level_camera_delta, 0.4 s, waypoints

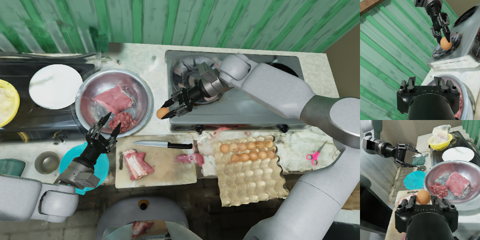R 64 783 305, -71 65 -27, -13 25 96, 41. L -102 776 268, 41 19 89, 56 72 -41, 53. Camera 1137, 15 93 33, 99 -16 0

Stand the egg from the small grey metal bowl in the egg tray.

R603521446514495467490 L482501492499500500501
